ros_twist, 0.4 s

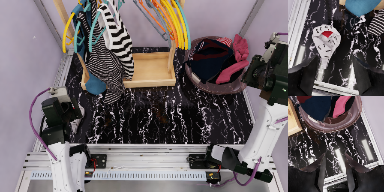R 228 -372 398, 76 -20 -62, -32 -94 -8, 36. L 196 363 181, 81 18 -56, 22 -98 -1, 66. Camera -178 5 950, 51 1 -86, 1 -100 -1

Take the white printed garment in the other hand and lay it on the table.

right_twist: {linear: {x: 0.000, y: 0.000, z: 0.000}, angular: {x: 0.00, y: 0.00, z: 0.00}}
right_gripper: {position: 0.036}
left_twist: {linear: {x: 0.000, y: 0.000, z: 0.001}, angular: {x: 0.00, y: 0.00, z: 0.00}}
left_gripper: {position: 0.067}
